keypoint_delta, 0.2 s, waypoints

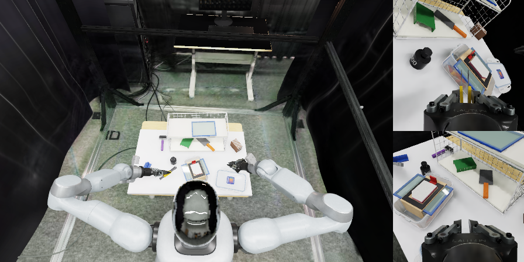R 217 1247 611, -53 72 45, 65 0 76, 15. L -158 1289 572, 81 54 24, 58 -65 -49, 22. Camera 1406, 1 82 57, 100 -1 0

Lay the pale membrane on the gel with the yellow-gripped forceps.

R500500500503500504497500497 L494504489486519517487503518
